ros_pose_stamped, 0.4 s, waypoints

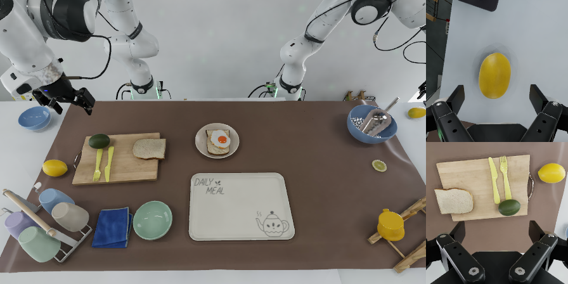R 532 -467 333, -13 -3 -99, -3 -100 4, 88. L 266 980 80, 1 0 -100, 96 30 1, 88. Camera 1065 -56 889, -59 2 -80, 2 100 1
right_pose: {position: {x: 0.5316, y: -0.4673, z: 0.3327}, orientation: {x: 0.998, y: -0.016, z: -0.064, w: 0.017}}
right_gripper: {position: 0.0876}
left_pose: {position: {x: 0.2660, y: 0.9805, z: 0.0801}, orientation: {x: 0.593, y: 0.805, z: 0.003, w: 0.004}}
left_gripper: {position: 0.0876}

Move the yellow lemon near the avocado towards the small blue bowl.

left_pose: {position: {x: 0.2621, y: 0.9819, z: 0.0187}, orientation: {x: 0.595, y: 0.804, z: 0.001, w: 0.002}}
